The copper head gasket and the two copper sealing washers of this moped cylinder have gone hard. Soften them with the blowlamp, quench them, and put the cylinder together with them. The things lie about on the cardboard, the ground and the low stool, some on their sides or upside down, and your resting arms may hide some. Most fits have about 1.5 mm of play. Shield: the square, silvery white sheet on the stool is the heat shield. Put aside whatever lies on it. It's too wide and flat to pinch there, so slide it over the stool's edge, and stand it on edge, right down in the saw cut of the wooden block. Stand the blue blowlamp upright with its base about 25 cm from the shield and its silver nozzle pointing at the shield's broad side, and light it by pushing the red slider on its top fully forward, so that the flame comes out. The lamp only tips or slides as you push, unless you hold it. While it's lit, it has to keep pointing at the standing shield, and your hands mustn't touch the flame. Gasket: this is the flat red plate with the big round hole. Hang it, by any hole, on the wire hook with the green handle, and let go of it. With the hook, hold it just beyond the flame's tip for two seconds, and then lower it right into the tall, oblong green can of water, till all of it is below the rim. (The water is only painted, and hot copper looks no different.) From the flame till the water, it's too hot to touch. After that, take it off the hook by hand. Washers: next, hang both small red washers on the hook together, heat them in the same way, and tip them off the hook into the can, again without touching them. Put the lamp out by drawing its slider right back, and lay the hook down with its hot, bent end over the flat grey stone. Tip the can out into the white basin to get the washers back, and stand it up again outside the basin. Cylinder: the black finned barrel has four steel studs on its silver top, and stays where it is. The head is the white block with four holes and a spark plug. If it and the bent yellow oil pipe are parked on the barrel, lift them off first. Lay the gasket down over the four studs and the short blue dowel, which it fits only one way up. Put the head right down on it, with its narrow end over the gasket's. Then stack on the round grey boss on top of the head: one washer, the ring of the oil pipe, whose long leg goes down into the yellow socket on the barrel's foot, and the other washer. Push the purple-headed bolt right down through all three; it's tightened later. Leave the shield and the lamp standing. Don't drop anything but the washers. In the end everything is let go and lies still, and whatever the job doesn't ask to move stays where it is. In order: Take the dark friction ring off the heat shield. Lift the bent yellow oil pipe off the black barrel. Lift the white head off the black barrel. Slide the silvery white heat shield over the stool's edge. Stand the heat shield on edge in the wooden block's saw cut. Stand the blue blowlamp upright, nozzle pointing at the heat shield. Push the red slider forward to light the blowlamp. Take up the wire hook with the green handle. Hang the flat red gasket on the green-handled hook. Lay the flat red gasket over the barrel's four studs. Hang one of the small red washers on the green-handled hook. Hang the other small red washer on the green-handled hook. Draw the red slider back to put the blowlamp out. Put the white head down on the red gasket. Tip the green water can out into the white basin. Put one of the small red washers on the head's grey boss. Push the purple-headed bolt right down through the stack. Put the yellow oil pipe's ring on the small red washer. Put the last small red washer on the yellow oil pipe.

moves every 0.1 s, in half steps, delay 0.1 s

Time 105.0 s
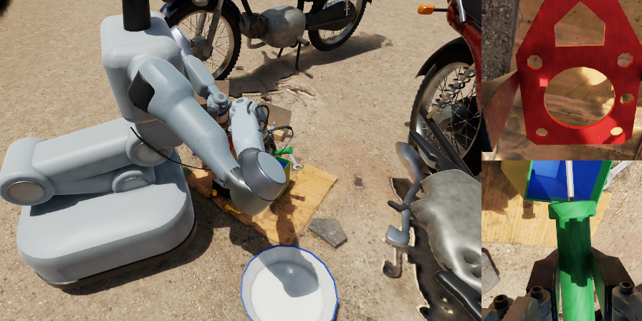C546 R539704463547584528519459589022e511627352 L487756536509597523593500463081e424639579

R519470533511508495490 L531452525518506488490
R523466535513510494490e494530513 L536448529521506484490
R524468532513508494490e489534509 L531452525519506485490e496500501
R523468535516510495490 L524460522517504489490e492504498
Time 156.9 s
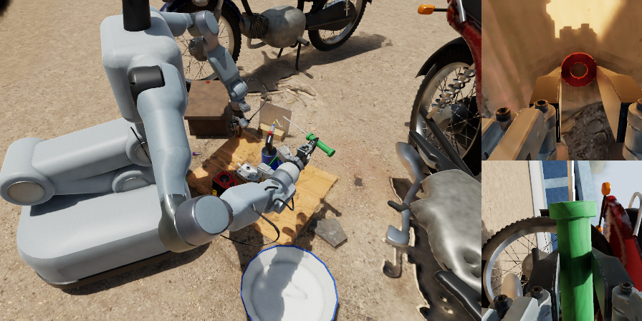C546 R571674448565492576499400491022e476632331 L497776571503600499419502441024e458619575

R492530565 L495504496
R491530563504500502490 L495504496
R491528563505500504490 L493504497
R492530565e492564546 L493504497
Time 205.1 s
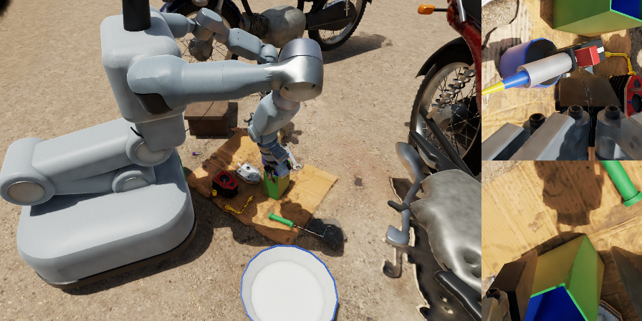C546 R544723446530594515415534460055e534578388 L542716540508571430456440433000e462620572

R478466569524524501500e499502496
R477470570525524502500e503502508
R477470570524524501500
R478472572526524500500
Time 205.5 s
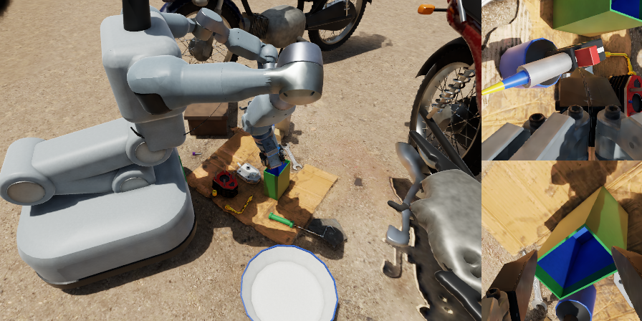C546 R541716459534591525409539483055e534580386 L542716540508571430456440433000e462620572

R472478574528524503500e507526510
R473480572527526504500e509526521
R476480573525526502500
R473484575527526501500
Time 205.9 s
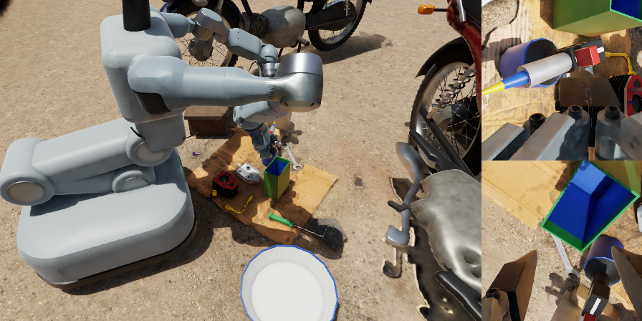C546 R537711473540585534408539509055e535587388 L542716540508571430456440433000e462620572

R471488576527526501500
R468492576528526503500
R471496576528526503500
R473500572525526502500
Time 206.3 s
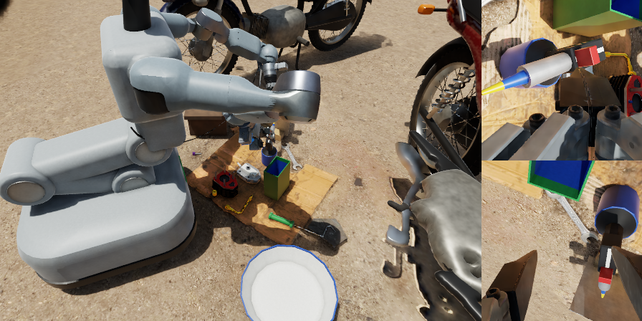C546 R533709487547578542413535534055e536599393 L542716540508571430456440433000e462620572

R478504565523524502500
R481506558521520503500e493574529
R481516555524524504500e486584530
R481526558528528503500
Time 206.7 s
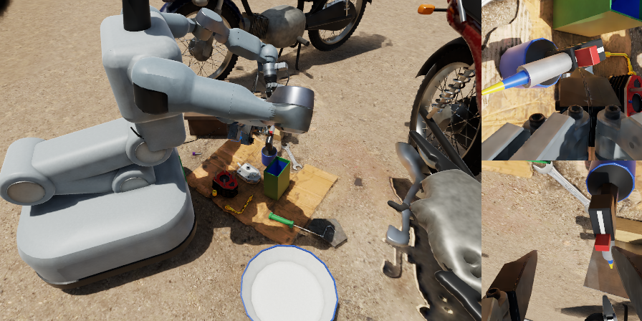C546 R530710499555570545421527554055e535614401 L542716540508571430456440433000e462620572

R481544551525528502500
R484556541525528502500
R488566529524526504500
R490576518521524503500e449600510
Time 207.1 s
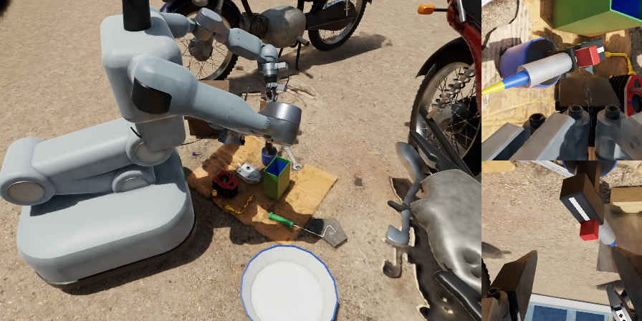C546 R526719508563562547432514572055e529632408 L542716540508571430456440433000e462620572

R497570514517522501500e446594502
R494564509514520503500
R497548509513516501500
R499528506507510500500
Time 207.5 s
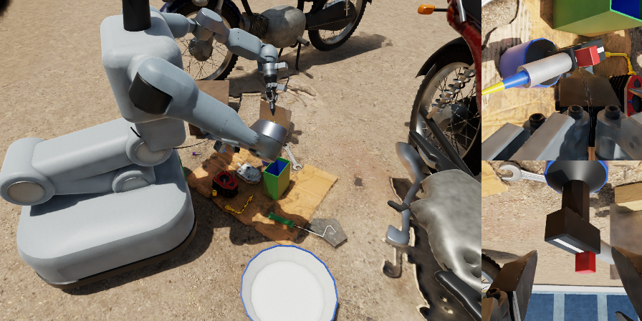C546 R526731510569557545443504582055e520646409 L542716540508571430456440433000e462620572

R499522503506508501500e471538488
R500520507508508502500e466542484
R498528501507508503500
R501520502506508501500
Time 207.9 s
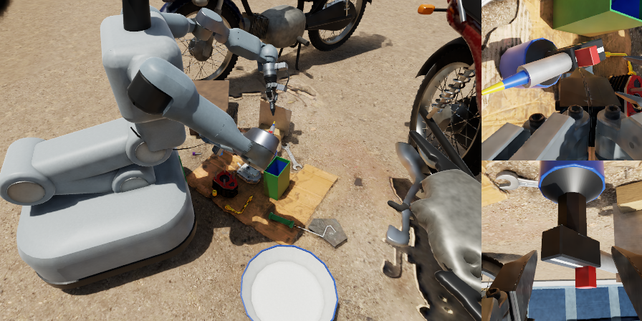C546 R525735511571555544446501584055e515653408 L542716540508571430456440433000e462620572

R501516504506506501500
R497514507506506501500e468534488
R499514506503506501500e463538484
R498520501504506502500
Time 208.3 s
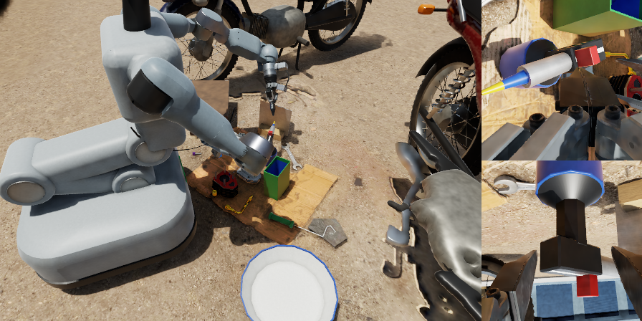C546 R525738512572554543449498586055e511657407 L542716540508571430456440433000e462620572

R503512501
R500504500
R499500503e490510495
Re490510495
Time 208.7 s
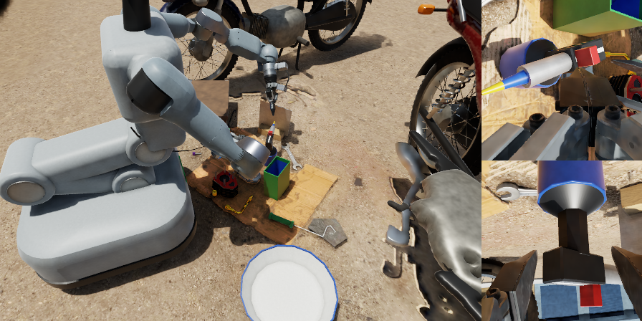C546 R525739512573553544450497587055e509660406 L542716540508571430456440433000e462620572

hold
hold
hold
hold
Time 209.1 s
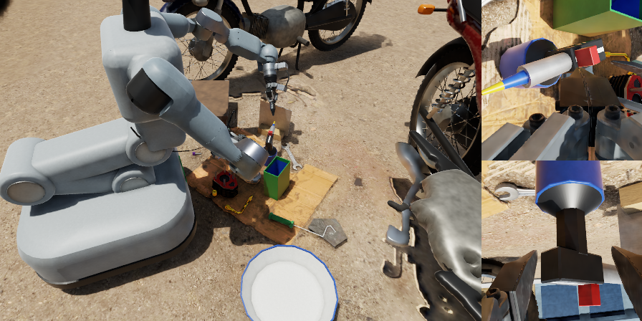C546 R525739512573553543451497587055e508661405 L542716540508571430456440433000e462620572

hold
R518512510500498500500
R534524519500494500500
R546528523501492497500
R547526524502490496500e496504501
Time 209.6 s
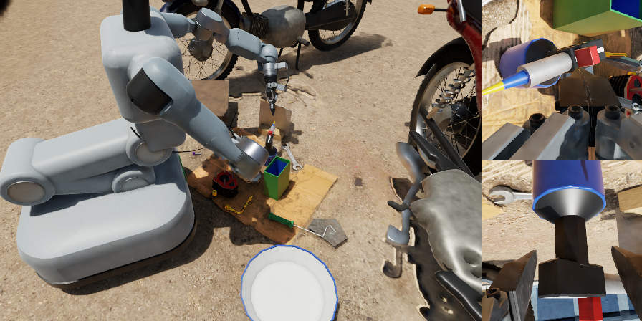C546 R530744515571553547447496585055e508661406 L542716540508571430456440433000e462620572

R530516514e491508497
R524518508
R521520517
R524516518
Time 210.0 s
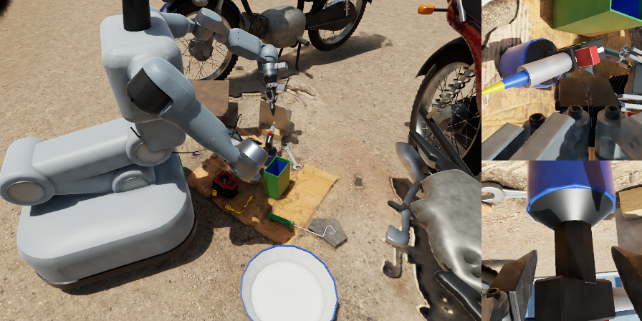C546 R536747518570552549444496583055e507661406 L542716540508571430456440433000e462620572

R520514513
R517512511
R512508511e487510506
R509506511e485512503
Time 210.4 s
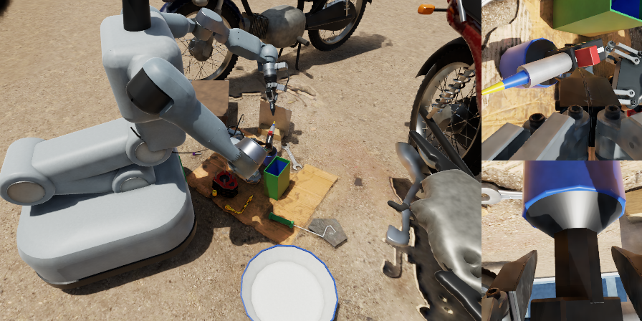C546 R539750521570552549444497583055e506662409 L542716540508571430456440433000e462620572

R508508509
R508508509
R508508509
R504504507
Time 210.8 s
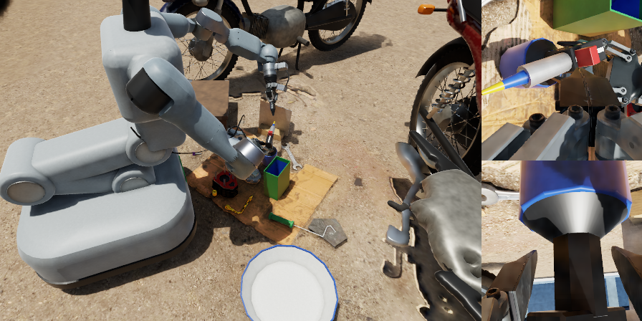C546 R541752522570552549445497583055e504663409 L542716540508571430456440433000e462620572

R501500504500500500460
R498498504500500500460
R498498504500500500460
R499498503500500500469
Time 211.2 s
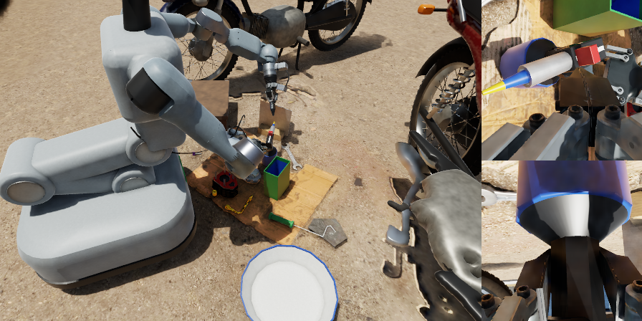C546 R541752522570552549445497583032e504663410 L542716540508571430456440433000e462620572

R499498503500500500469
R499498503500500500469
R498500501
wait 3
R499498503 L496516479
R501498504 L491530461503498501500
R501500504 L490522463
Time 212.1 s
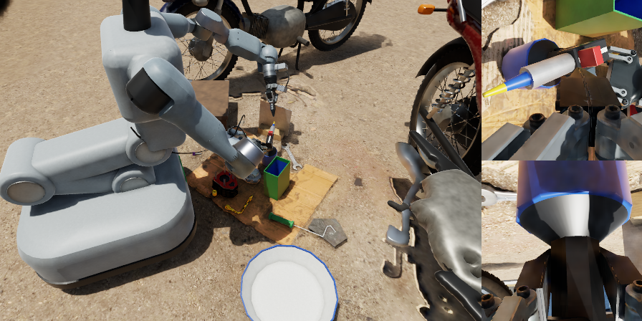C546 R541752522570552548445497583033e504663410 L542720537509573432457441431000e461621573

R501500504 L491518465
L496522469
L490526466
Re490508495 L492518474e503496501
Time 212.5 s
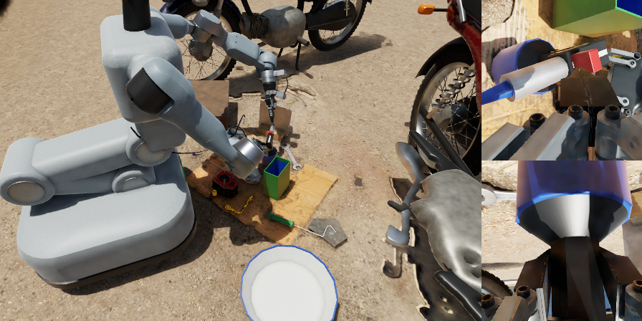C546 R541752522570552548445497583032e504664410 L540724531509573432457441432000e460622573

Re488508493 L498516482e508494497
L497518492
L499516496
L499518496502498499500
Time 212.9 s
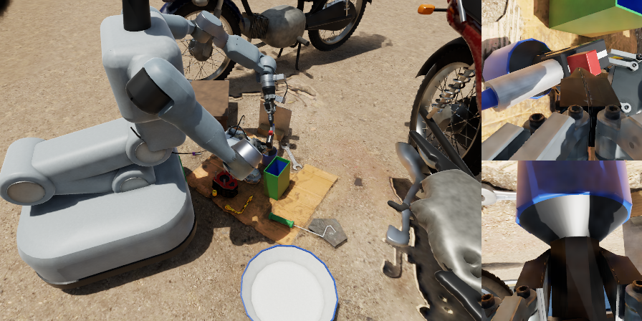C546 R542752523570552548445497583032e503664410 L540727529509572432457441432000e461623572

L499518496
L497514492
L501512494
L502506496e510498493
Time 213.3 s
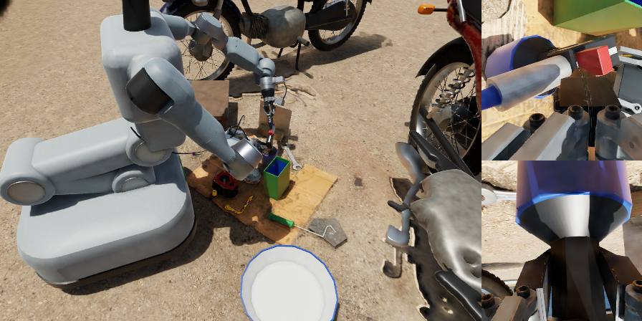C546 R542752523570552548445497583032e503665410 L539730528509573432457442431000e461624571

Re492506495 L502502496e509494496
Re492506495
hold
hold
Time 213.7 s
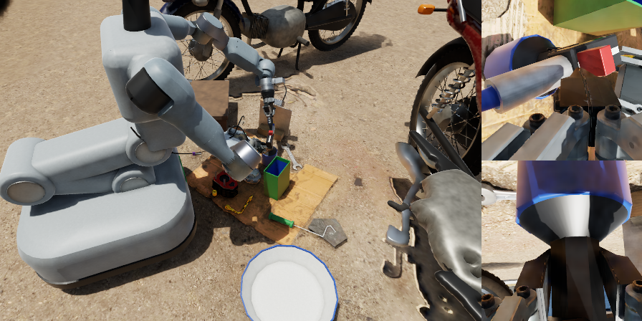C546 R542752523570552548445497583032e502665409 L539730528509573432457441431000e462623571

hold
hold
hold
L499500496
L498502489
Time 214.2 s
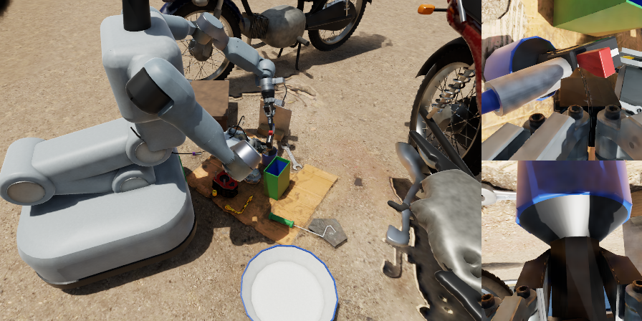C546 R542752523570552548445497583032e502665409 L540730528510573432457442431000e462623571

L496500486
L494500487
L494500487
L494500487
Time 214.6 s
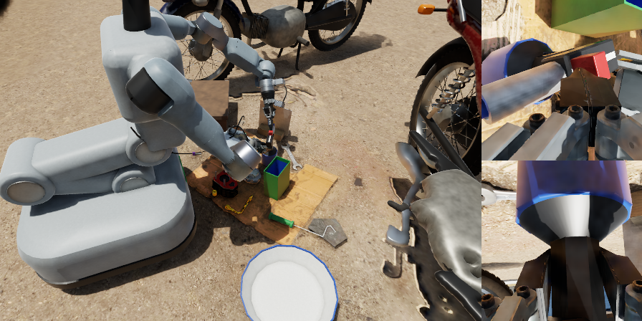C546 R542752523570552548445497583032e502665409 L539731525510573432457442431000e462623571

L494502487
L492502484e506490501
L493500483e507488500
L491502482
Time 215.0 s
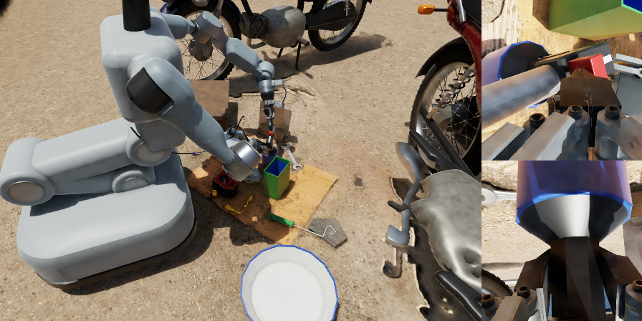C546 R542752523570552548445497583032e502665409 L539731524510573432457442431000e461622572

L491502479
L491500479
L492500484
L492500481
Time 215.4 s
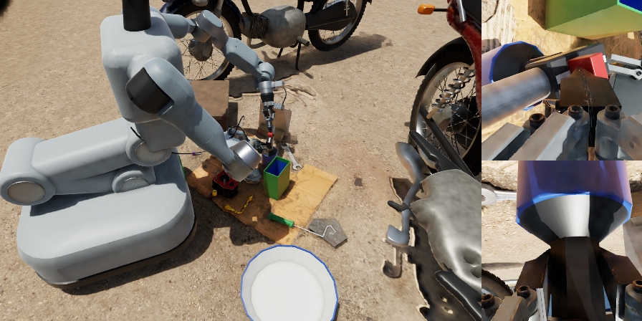C546 R542752522570552548445497583032e502665409 L538731521510573433457442431000e462621572

L492500481
L492500481e508490497
L491500479e509488499
L491502482
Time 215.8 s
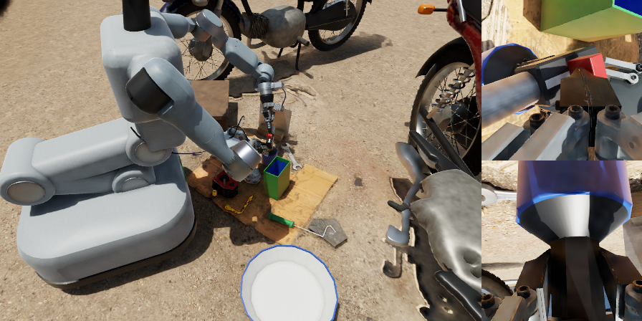C546 R542752522570552548445497583032e502665409 L538731519511573433457442430000e462620572

L491502479
L491502479
L491502479
L491500482
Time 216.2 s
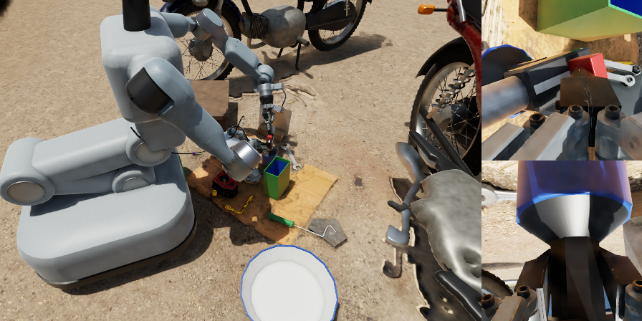C546 R542752522570552548445497583032e502665409 L537732516510573433457442431000e462620572

L492500484
L491500482e508492497
L491502482e509490496
L491502482
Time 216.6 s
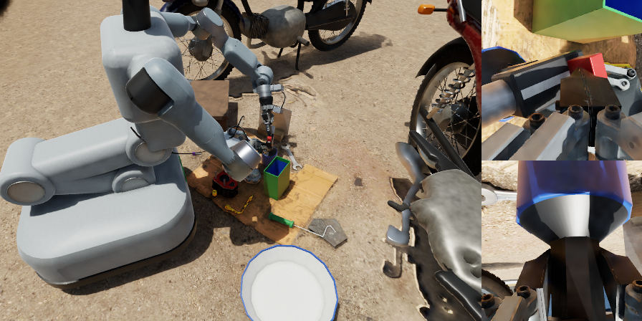C546 R542752522570552548445497583032e502665409 L537732514511573432457442431000e462619572

L491502482
L492500481
R498498504 L491500479
R498498504 L489500476
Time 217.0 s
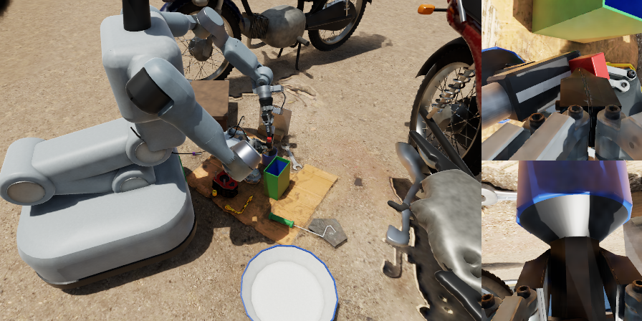C546 R542752522570552548445497584032e502665409 L537732514511574433457443430000e463618572

R498498504 L500500500500500500500
R498498504 L500500500
R498498504
hold
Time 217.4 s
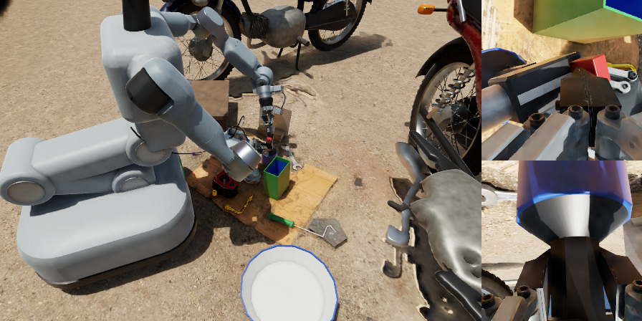C546 R542752522570552548445497583032e502665409 L537732513511574434457443430000e463618573

R498498504 L500492507
L503482519
L504486517
L503496512
L497502502
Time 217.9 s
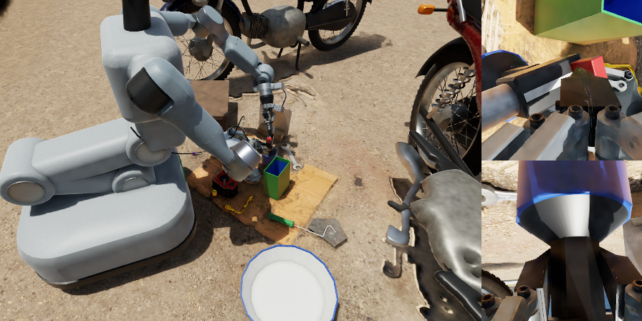C546 R542752522570552548445497583032e502665409 L538730515511573433457443430000e463617573

L497502502
L497502502
L497502502
L497502502
hold
R498500501500500500525
R500500500500500500525
R500500500500500500522
R504502495500502500508
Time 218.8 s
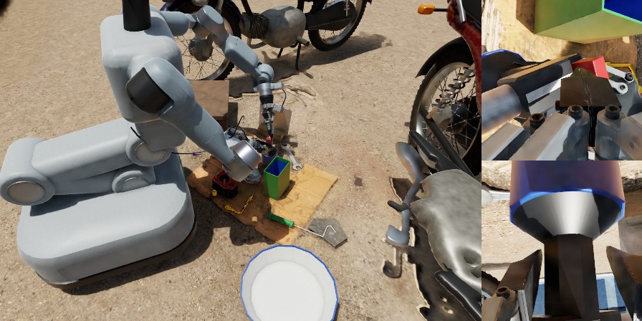C546 R541751523570552549444496583054e502665409 L537730516511574433457443430000e463617573

R506502494
R506502494
R505504492
R505504492
R503504493
R503504493
R502504496
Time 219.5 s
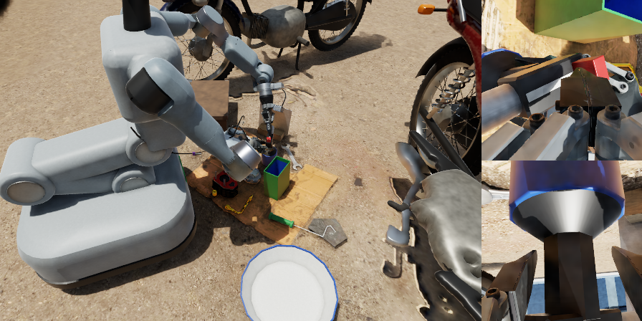C546 R541751523570552549444496583055e502665409 L537730516511574433457443430000e463617573

R502502496
R484488487 L502476518
R467474476 L505452537
R467480486 L512458533
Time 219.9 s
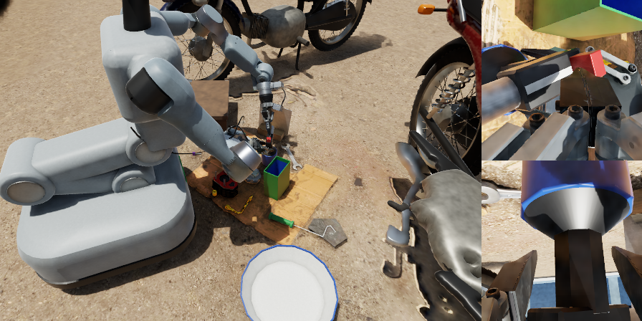C546 R540749520571552548446497584055e502665407 L537726519510574433458442430000e461614574

R467482490 L508452519503500498540
R469478482 L500440514506502498540
R465478480 L506426520507504496540
R463478476498496501500 L500426500512506492530
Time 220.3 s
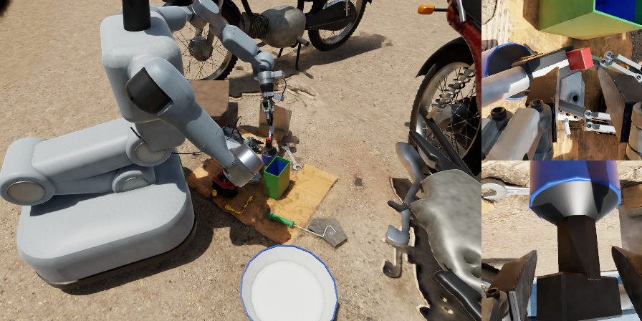C546 R534745516571552548446497584055e503664401 L538716524511576436457446428039e458606578

R464474471e495500460 L491428482516506492517
R471478474e495500463 L486436471512506492508e483430514
R474476467498494501540 L482462462512508492500e492442505
R477468458497492499540 L470492465517508493500
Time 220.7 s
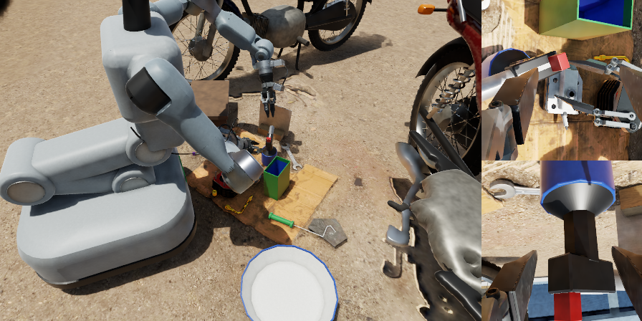C546 R529740510569553549443497582066e503663393 L536705522514582445452457424056e453596582

R483468444496490498532 L461508451516508495500
R482468447497488499514 L461516447514508493500
R489472443496488501500 L461524444514508493500e512476492
R490472444494488499500 L462528446516506495500e523474487
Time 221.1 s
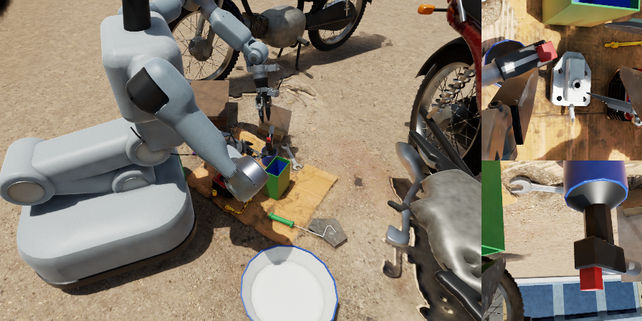C546 R526735498566554552438500579098e506657381 L529710514516588455447469421057e453592582

R493476442496488498500 L461534451517508496500
R492480441497486499500e499462429 L461538451514508496500
R496488438494486499500e495458427 L463544450513506494500
R499492436494488499500 L463546450513506494500e538502478
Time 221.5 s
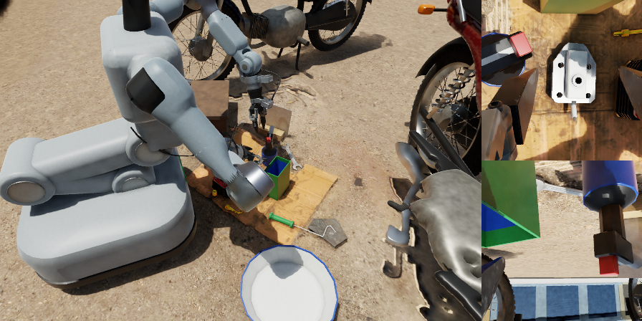C546 R526731485562555556432504573098e507649367 L523718506519592466443482420057e457592580

R499498436494488499500 L464550456512506497500e546504472
R502502434494488499500 L468552466512508497500
R504506437494488499500 L477558472511506495500
R506506436494488499500 L478562474512504497500
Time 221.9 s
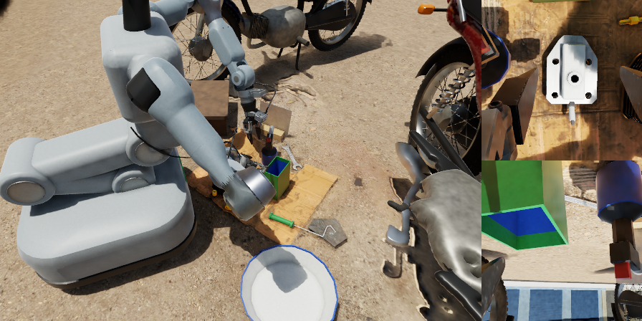C546 R527732472558557559426507566098e506639355 L518729500521594474440491421057e464595575

R505506442494488499500 L484560482511504498500
R505506449496490501500 L491550487506504498500
R504504462497492499500e484474468 L497542495505502497500
R505502478e487488480 L499524496
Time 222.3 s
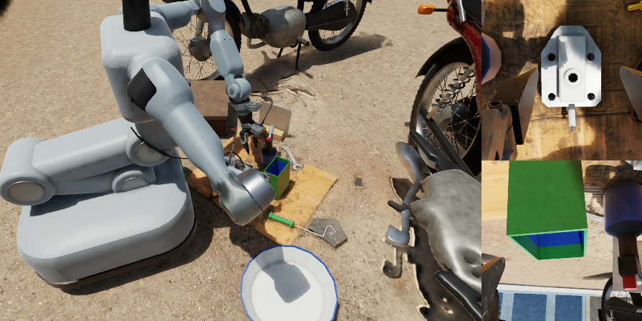C546 R528733462553558562421509560098e504632347 L515740497522595479438497422057e470602571

R502504482497498499500 L497520495504500499500e520504482
R502502482 L502518496e521502481
R503502479497496499500 L499518496503502498500
R501502483 L500516500
